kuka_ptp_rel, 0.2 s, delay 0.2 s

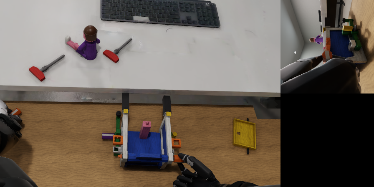R joints -2 -14 34 -15 109 0 -59, 340 -23 -26, 87 49 1, 0 1 -100, 16, tips -22 95 165, -23 134 173, -27 102 120, -46 104 116, -64 103 111. L joints -54 42 -113 44 -79 7 37, 485 438 -110, 40 -31 -86, 60 80 -2, 18, tips -5 94 163, -4 135 174, 7 99 121, 26 105 118, 44 109 116. Camera 8 192 713, 57 -13 -81, -2 -99 14

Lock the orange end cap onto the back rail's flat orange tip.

R: GRIP(0.0)
L: PTP_REL {A1 -1.30, A2 1.46, A3 -0.07, A4 -2.78, A5 -0.17, A6 0.90, A7 0.79}
L: GRIP(0.0)
